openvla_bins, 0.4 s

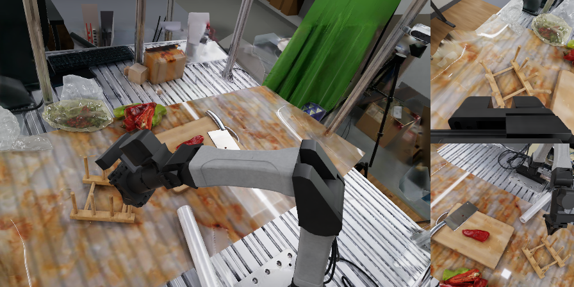R -216 143 698, -75 29 60, 35 -60 72, 7. Camera 726, 23 -69 -69

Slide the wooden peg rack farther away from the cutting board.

111 137 119 128 128 128 0
